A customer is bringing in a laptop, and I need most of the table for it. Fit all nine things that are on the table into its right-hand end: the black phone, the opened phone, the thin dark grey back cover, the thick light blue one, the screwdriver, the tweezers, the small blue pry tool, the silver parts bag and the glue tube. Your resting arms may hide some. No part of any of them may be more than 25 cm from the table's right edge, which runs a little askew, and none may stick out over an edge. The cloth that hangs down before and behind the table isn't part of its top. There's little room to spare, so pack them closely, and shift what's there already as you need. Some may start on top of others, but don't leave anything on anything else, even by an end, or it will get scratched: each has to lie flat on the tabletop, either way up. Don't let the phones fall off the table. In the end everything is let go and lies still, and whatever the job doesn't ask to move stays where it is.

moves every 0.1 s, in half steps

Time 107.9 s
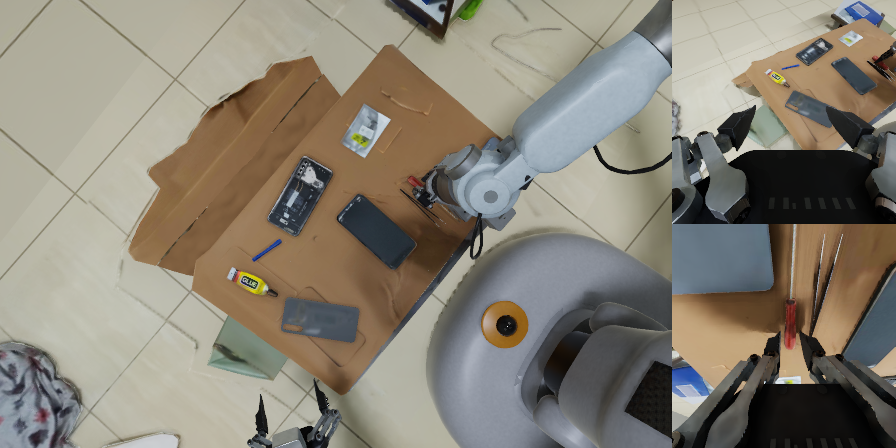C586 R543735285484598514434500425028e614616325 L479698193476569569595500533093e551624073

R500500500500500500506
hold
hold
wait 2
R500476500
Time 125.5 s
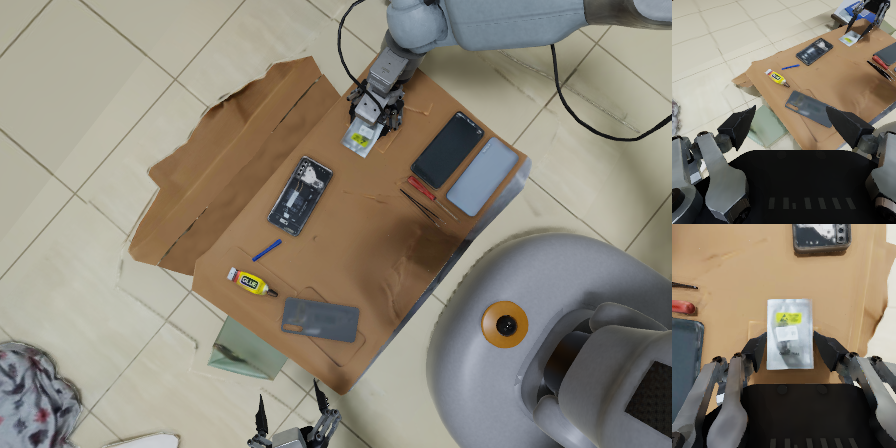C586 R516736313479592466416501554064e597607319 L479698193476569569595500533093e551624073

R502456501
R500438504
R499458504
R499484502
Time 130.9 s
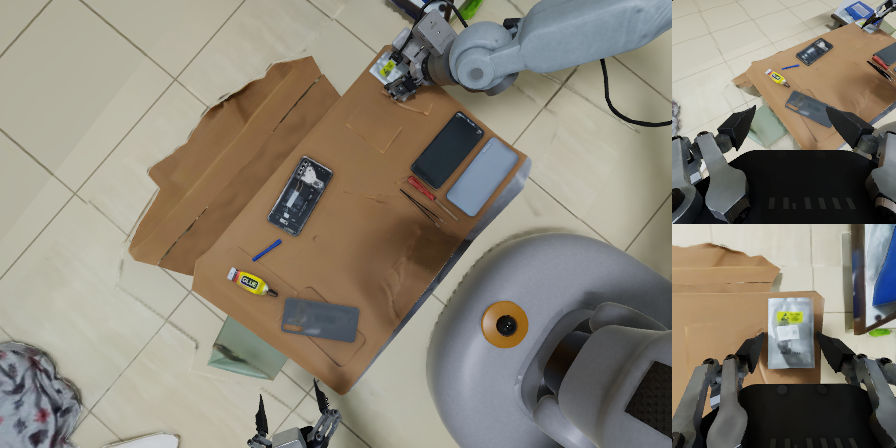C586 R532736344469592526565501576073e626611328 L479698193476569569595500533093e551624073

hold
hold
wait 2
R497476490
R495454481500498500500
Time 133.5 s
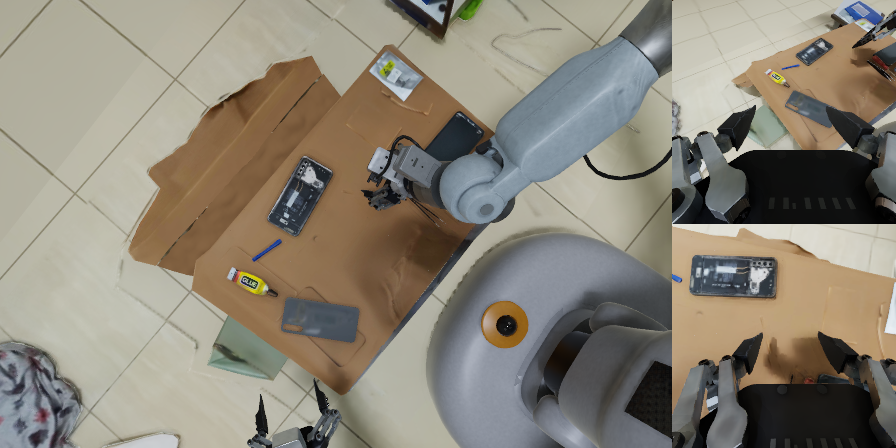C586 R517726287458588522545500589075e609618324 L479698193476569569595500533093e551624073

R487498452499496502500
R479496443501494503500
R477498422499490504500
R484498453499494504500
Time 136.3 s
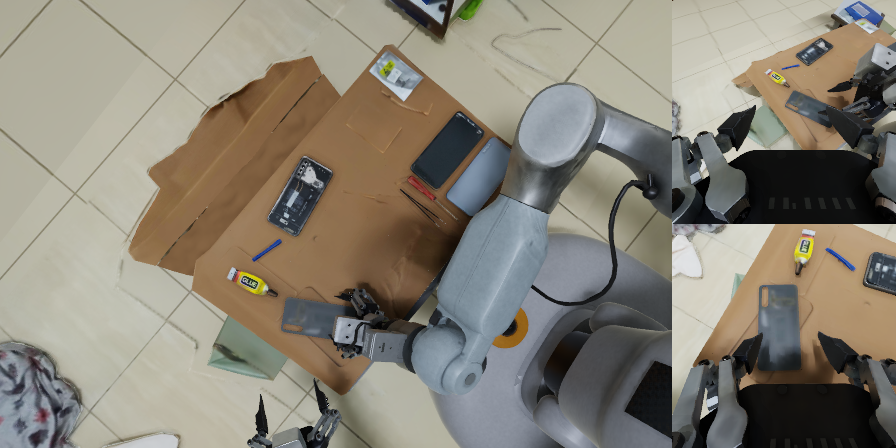C586 R498729217445583510517500599075e576645290 L479698193476569569595500533093e551624073

R492500486
R494502487e506520491
R495502485499498502500e506522490
R495502485
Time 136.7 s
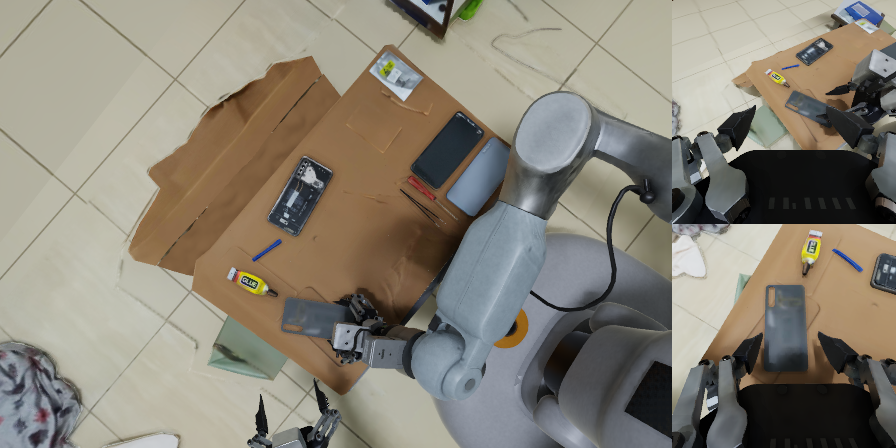C586 R498729215444583509516500599075e576647289 L479698193476569569595500533093e551624073

R493498491
R495498496
hold
hold
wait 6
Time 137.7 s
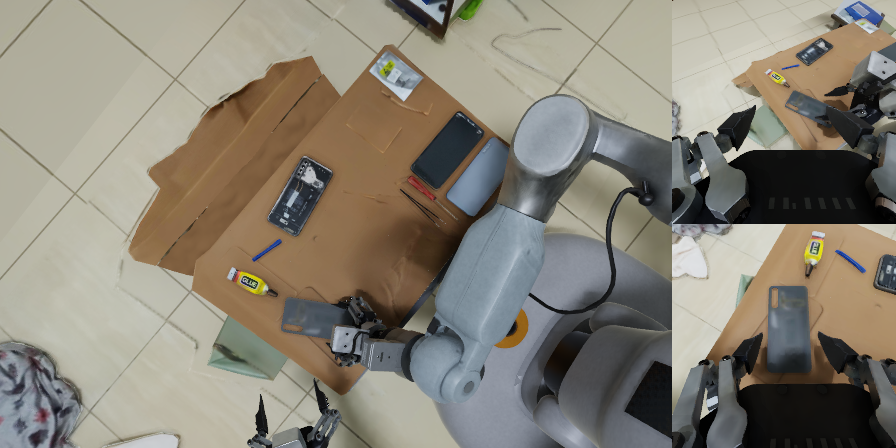C586 R497729214444582509516500599075e575648288 L479698193476569569595500533093e551624073

R498512499500500500511
R498522499500500500511
R502526501501500498509
R503522499e513524494
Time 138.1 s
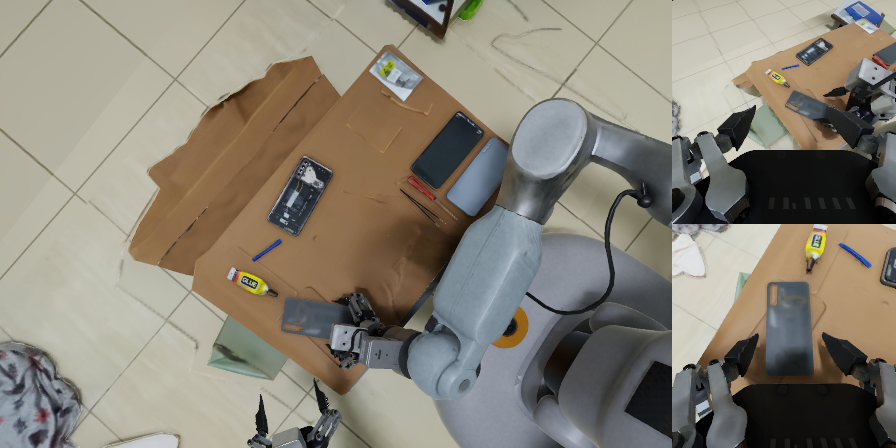C586 R497733214444582509516500599085e576649287 L479698193476569569595500533093e551624073

R501516498e515528495
R504518500
R500516504
R500516504
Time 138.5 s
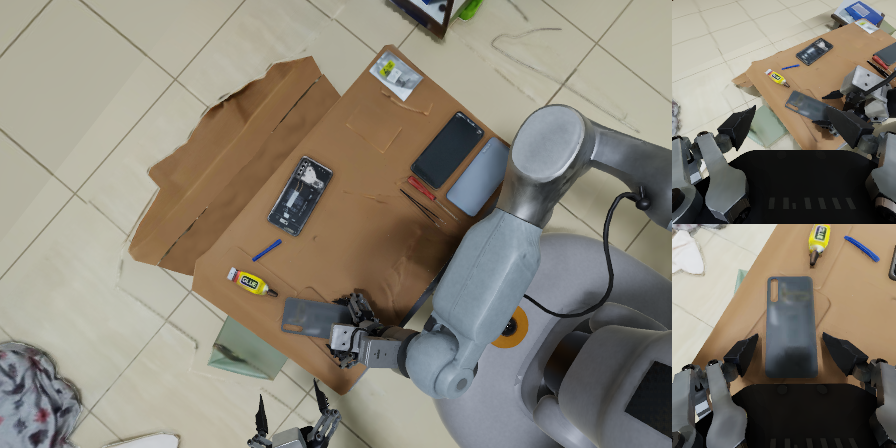C586 R497736213444583509516500599086e578653286 L479698193476569569595500533093e551624073

R501514503
R502508501e513518499
R502504501e511516498
R504504501
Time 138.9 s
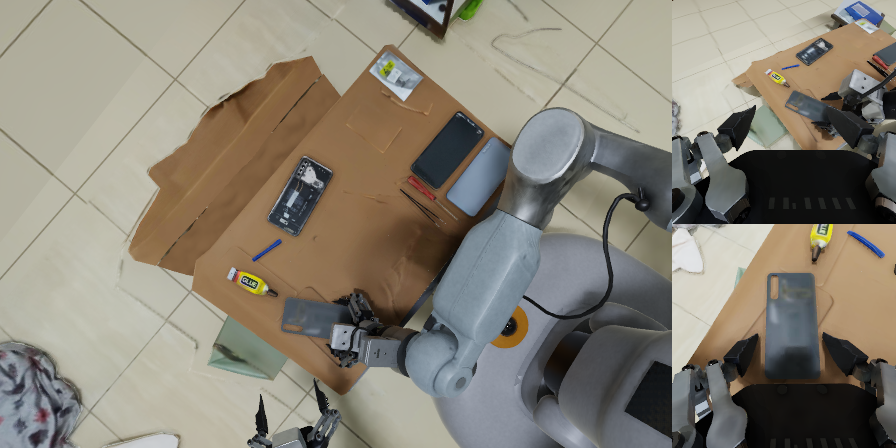C586 R497737213444583508516500599086e579655286 L479698193476569569595500533093e551624073

R500500504
hold
hold
hold
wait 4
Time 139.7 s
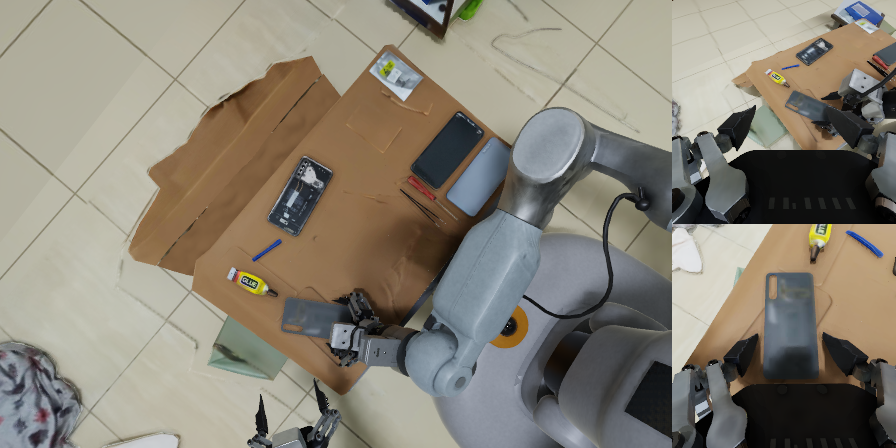C586 R497737214444583509516500599086e579655286 L479698193476569569595500533093e551624073

R500500500500500500473
R500500500500500500473
R500500500500500500479
R503502499500498500488
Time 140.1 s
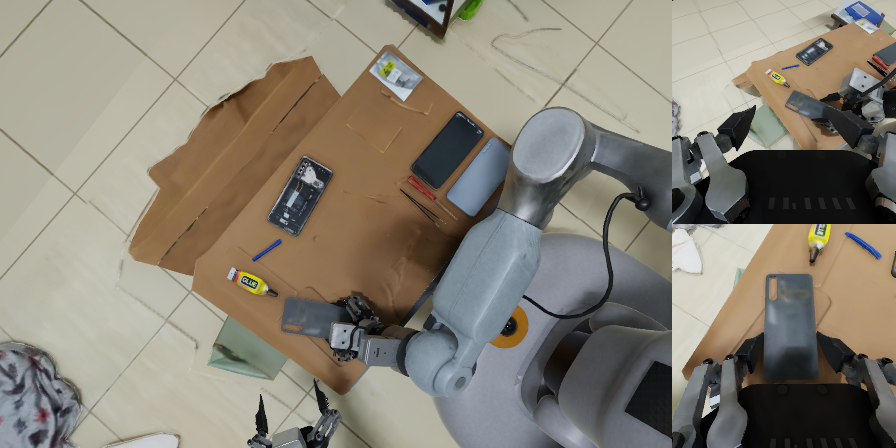C586 R497737214444583509516500599072e579655286 L479698193476569569595500533093e551624073

R503502499500498500488
R503502499500500500488
R503492499
R501480498
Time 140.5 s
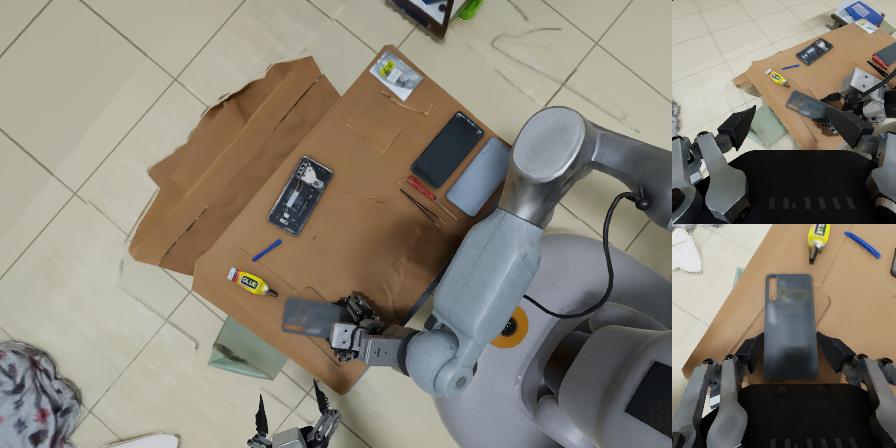C586 R497736214445583509516500599072e579655286 L479698193476569569595500533093e551624073

R499454497
R496436499
R497454497e504500506
R497482497e508510501
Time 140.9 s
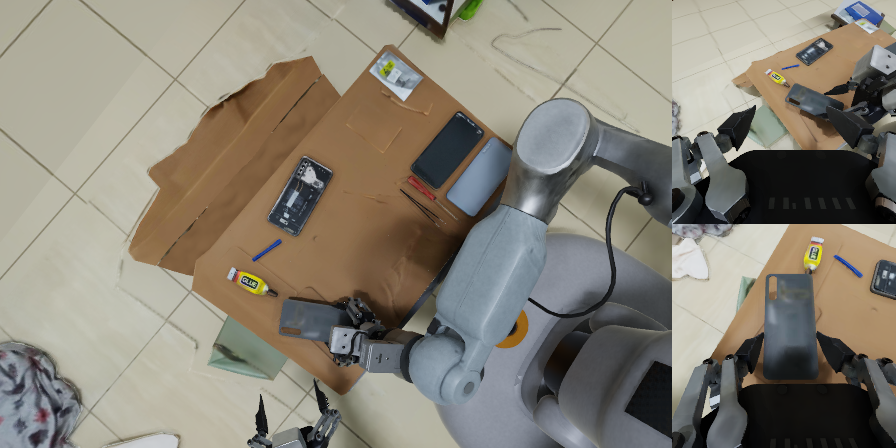C586 R497728214444583509516500599072e579653288 L479698193476569569595500533093e551624073

hold
hold
hold
R503498525500492500490
R507496552500486500490
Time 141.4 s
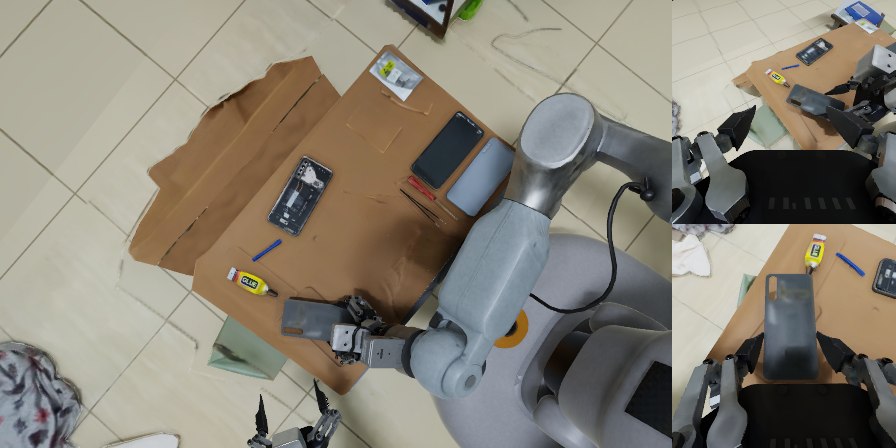C586 R497728216444583506512501599072e582652291 L479698193476569569595500533093e551624073

R509496575502484501490
R511494571501482503490
R512494569500482500490e558476566
R513496572500482500490e560474560
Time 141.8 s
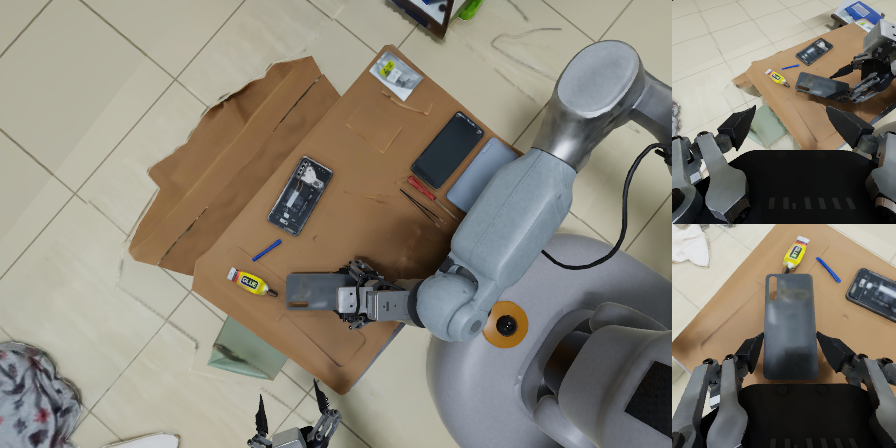C586 R500727231444583499499500600072e592646305 L479698193476569569595500533093e551624073

R511494571499484502490
R512496573500484500490
R507498543500490500490
R507498548502490501490
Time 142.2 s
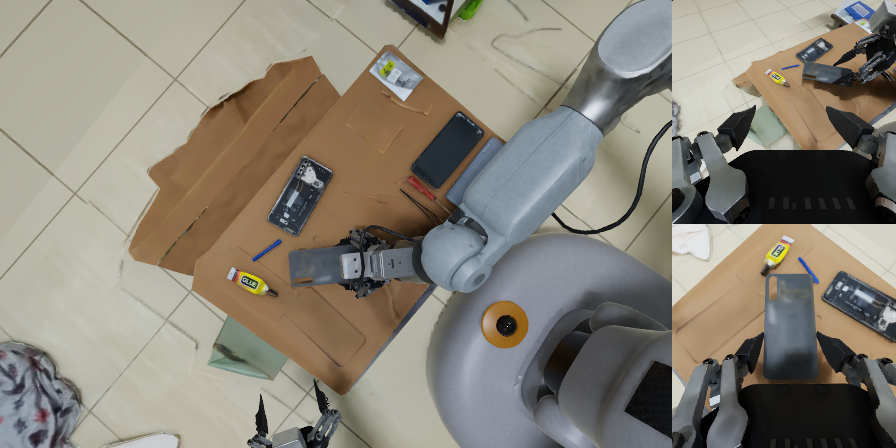C586 R501727243444582493489501599072e601639314 L479698193476569569595500533093e551624073

R511498554500482500490
R511498582503484499490e540438541
R506498552502492501490e515452523
R504500549502490501490
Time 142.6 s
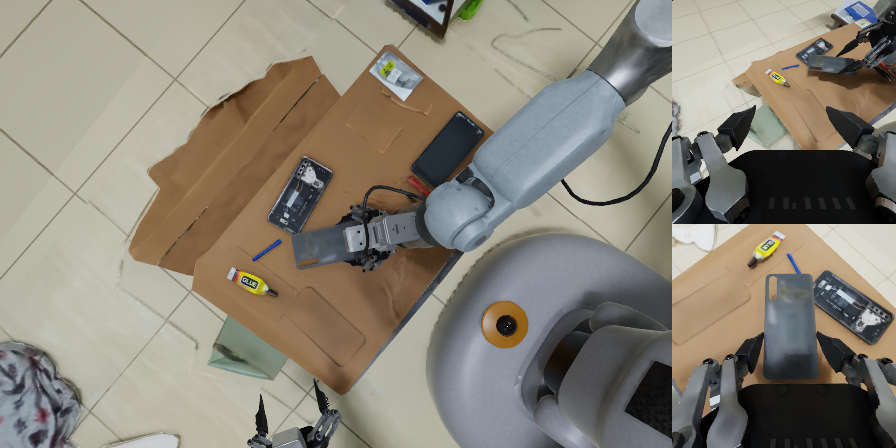C586 R503726253445582488478500598072e607630320 L479698193476569569595500533093e551624073

R510502556500484500490
R510500585503486499490
R507500552501492498490
R504500549500490500490
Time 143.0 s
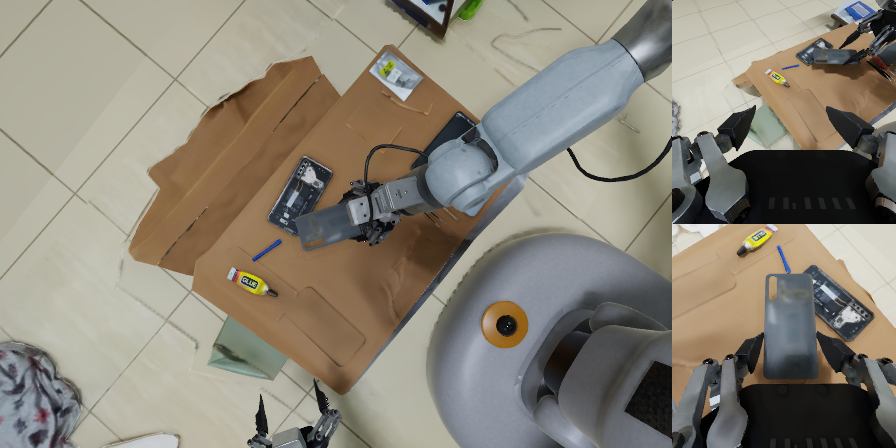C586 R505726264446582482469501595072e613624324 L479698193476569569595500533093e551624073

R510500556500484500490e518458514
R509502587502486501490e523454513
R504500555502490501490
R507502554502492501490
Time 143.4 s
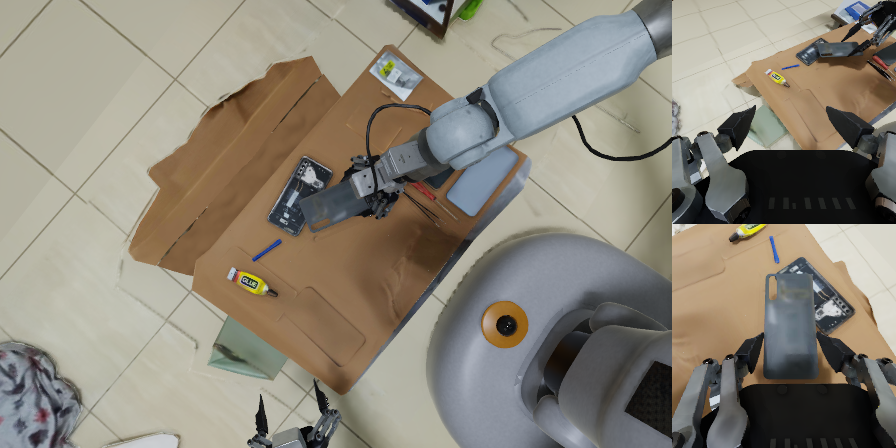C586 R507726276448582477459500591072e617618326 L479698193476569569595500533093e551624073

R509500555500484500490
R510502583501484498490
R503502557502492501490
R504502555502492501490
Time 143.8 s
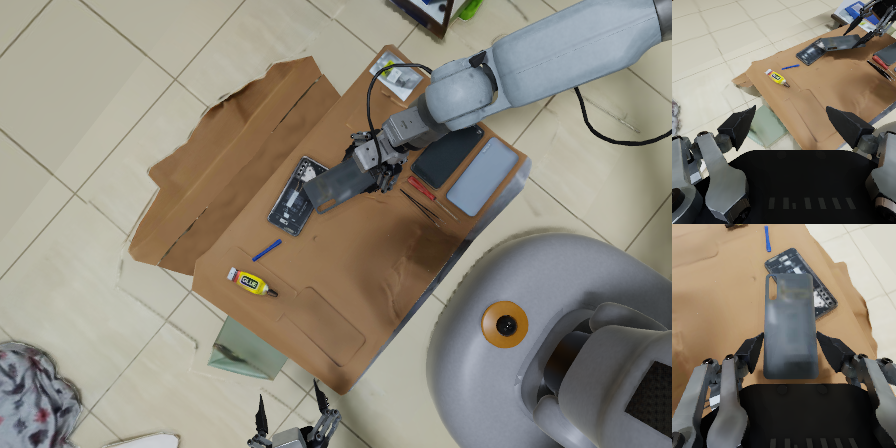C586 R509727287451582471450501587072e619615327 L479698193476569569595500533093e551624073

R510504557500484500490
R508504585502486501490
R503502557502494501490
R505504553503492499490
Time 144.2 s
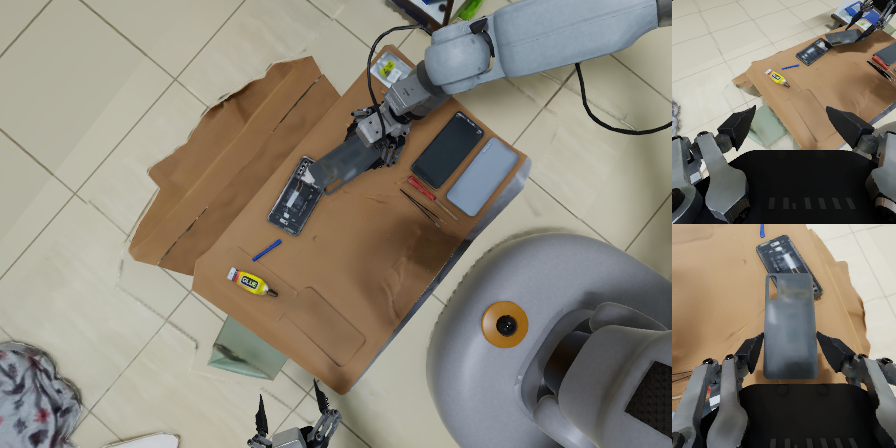C586 R511727298454582467443500582072e619613327 L479698193476569569595500533093e551624073

R508504557500482500490
R507506582502484501490e493514497
R504504555502492501490e498514499
R503506548500492500490
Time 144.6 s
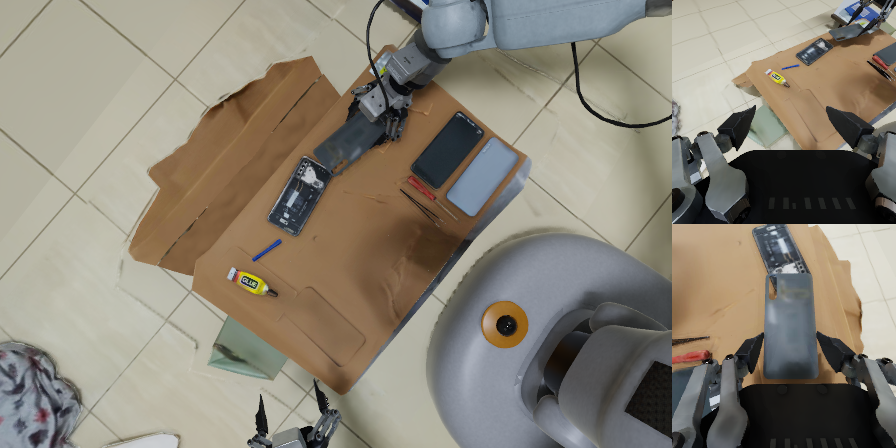C586 R512728309457582462434500575072e618615326 L479698193476569569595500533093e551624073

R509508555498484499490
R508514574503486499490
R507512554503492499490
R504514538502494501490
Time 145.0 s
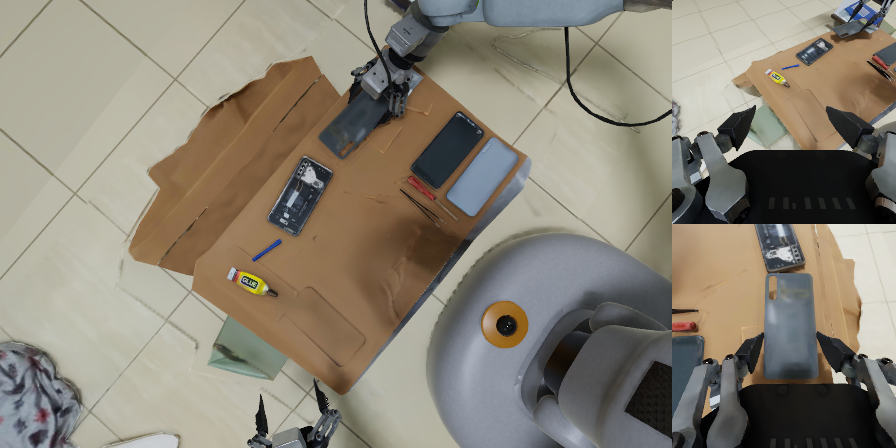C586 R514730320460582459428500569072e614618325 L479698193476569569595500533093e551624073

R505516532500492500490
R505518532501492498490
R502512529
R501510520500496500490e490520494
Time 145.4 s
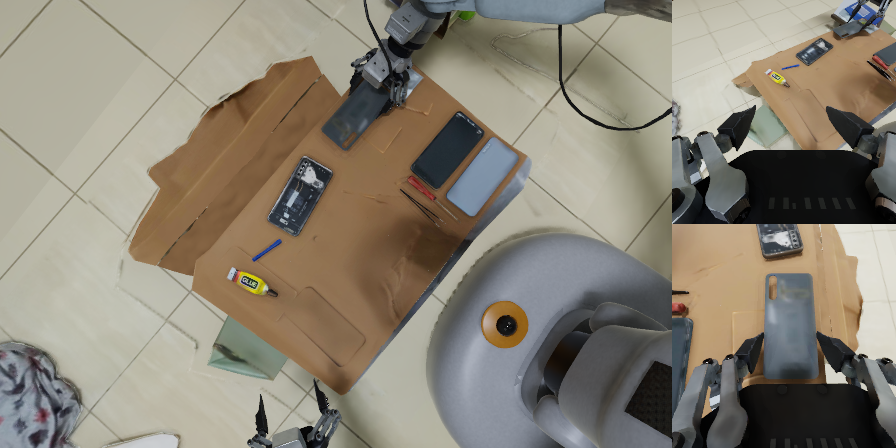C586 R515732325463582457425500566072e610621323 L479698193476569569595500533093e551624073

R501512509
R497514503
R498514499
R499514497
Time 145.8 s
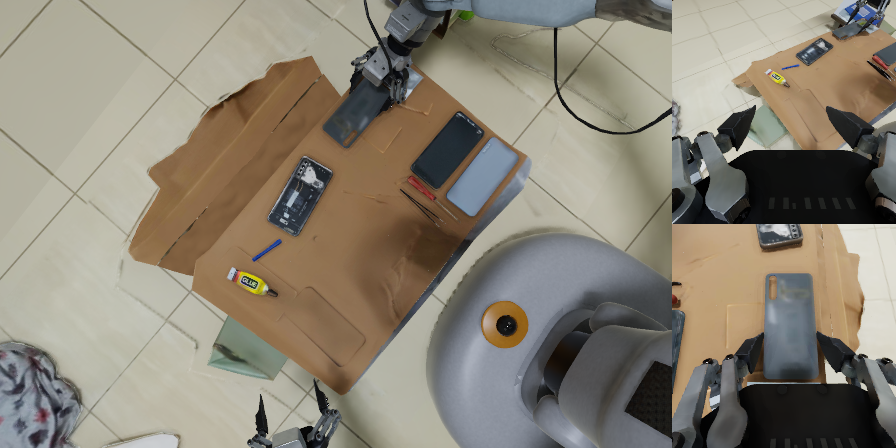C586 R515735327463582457425500566072e609624322 L479698193476569569595500533093e551624073

R499514497
R497508497
R497502497
R500502496
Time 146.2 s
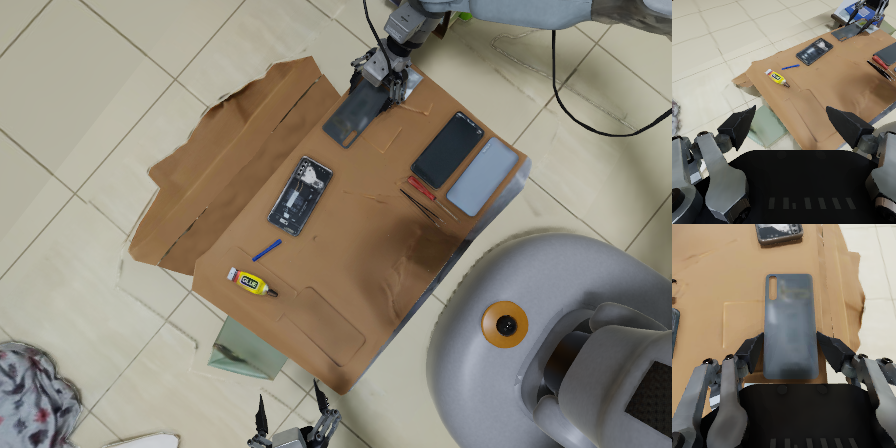C586 R515736327463582457425500566072e608625322 L479698193476569569595500533093e551624073

R500502496
R500502496
R500502496
R500500496
R500500496
R500502496
R500502496
R500500496
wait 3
R500502496500498500514
R501502498500498500514
R500500500500500500511
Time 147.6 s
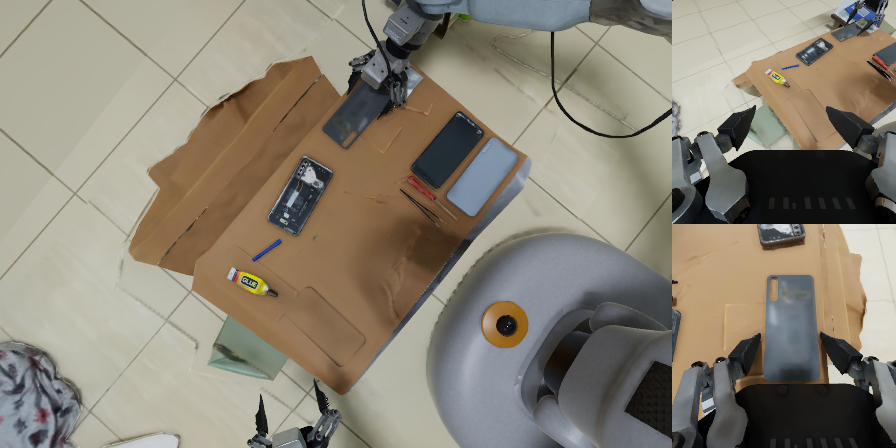C586 R515737326463582456424500565082e608625322 L479698193476569569595500533093e551624073

R500500504500500500505
R500500504
hold
hold
